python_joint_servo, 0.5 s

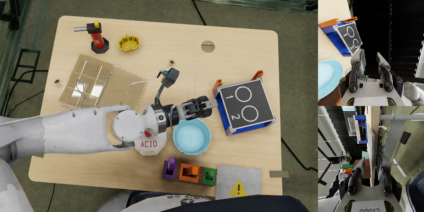R joints -141 -54 46 -98 -13 -42 -65, 131 -192 4, 99 -4 -14, -14 1 -99, 32. L joints 29 -51 10 -107 -49 -9 9, 393 -72 202, 39 -90 -20, -10 -25 96, 31. Camera 125 50 1030, 29 2 -96, 8 -100 0
right.servo_j([-2.459, -0.940, 0.809, -1.710, -0.233, -0.737, -1.139])
right.gripper.move(0.032)
left.servo_j([0.500, -0.883, 0.176, -1.864, -0.857, -0.163, 0.150])
left.gripper.move(0.031)

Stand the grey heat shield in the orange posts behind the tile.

right.servo_j([-2.457, -0.944, 0.811, -1.712, -0.235, -0.728, -1.141])
right.gripper.move(0.000)
left.gripper.move(0.032)
